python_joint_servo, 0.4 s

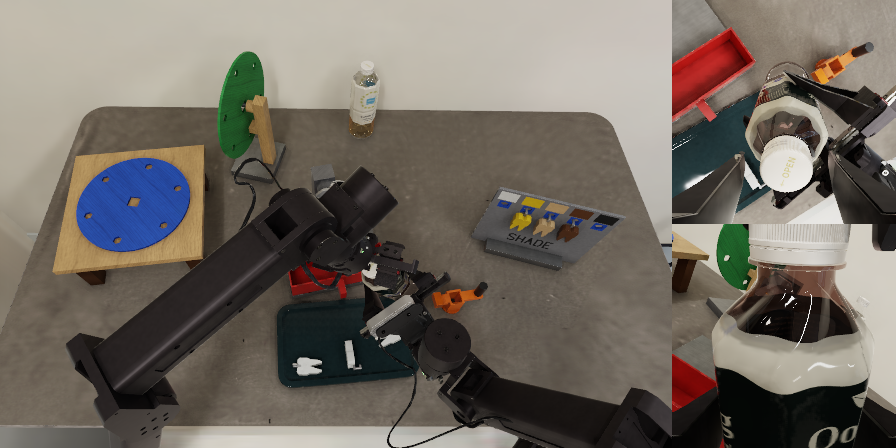R joints 45 78 18 56 19 -28, 311 -83 178, 90 43 -10, 43 -77 47, 58. L joints -51 112 125 -76 3 -31, 278 -57 261, 21 -38 -90, -38 -88 28, 50. Camera 1 3 873, 50 -1 -87, 0 -100 1
right.servo_j([0.786, 1.366, 0.322, 0.979, 0.333, -0.486])
right.gripper.move(0.058)
left.servo_j([-0.891, 1.953, 2.185, -1.332, 0.059, -0.546])
left.gripper.move(0.050)

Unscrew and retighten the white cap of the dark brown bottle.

right.servo_j([0.786, 1.366, 0.322, 0.980, 0.334, -0.486])
right.gripper.move(0.046)
left.servo_j([-0.892, 1.953, 2.184, -1.332, 0.058, -0.546])
left.gripper.move(0.020)
